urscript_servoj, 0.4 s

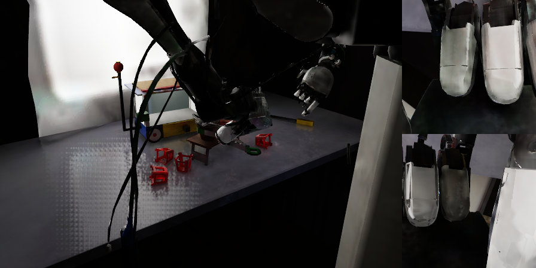R joints -69 -49 89 -84 85 -60, 338 -353 55, -5 -17 -98, 33 -93 14, 33, tips 41 100 68, 43 40 74, 27 74 5, 41 73 -7, 56 69 -19. L joints 65 -51 23 6 -40 145, 262 74 94, 26 -1 -96, 1 -100 2, 26, tips 35 -98 73, 36 -46 76, 19 -74 13, 33 -75 -3, 47 -74 -14. Camera -288 583 412, 73 -56 -38, -61 -79 0
servoj([-1.1999, -0.8629, 1.5610, -1.4608, 1.4870, -1.0543]) # right
rq_move(169) # right
set_thumb([0.041, 0.100, 0.068]) # right
set_index([0.043, 0.040, 0.074]) # right
set_middle([0.027, 0.074, 0.005]) # right
set_ring([0.041, 0.073, -0.007]) # right
set_little([0.056, 0.069, -0.019]) # right
servoj([1.1257, -0.8822, 0.3951, 0.0974, -0.6898, 2.5376]) # left
rq_move(184) # left
set_thumb([0.035, -0.098, 0.073]) # left
set_index([0.036, -0.046, 0.076]) # left
set_middle([0.019, -0.074, 0.013]) # left
set_ring([0.033, -0.075, -0.003]) # left
set_little([0.047, -0.074, -0.014]) # left

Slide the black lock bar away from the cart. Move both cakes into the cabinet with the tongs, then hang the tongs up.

rq_move(152) # right
set_thumb([0.041, 0.099, 0.068]) # right
set_index([0.043, 0.041, 0.074]) # right
servoj([1.1266, -0.8861, 0.3970, 0.0886, -0.6837, 2.5486]) # left
rq_move(210) # left
set_thumb([0.035, -0.097, 0.073]) # left
set_index([0.036, -0.047, 0.076]) # left
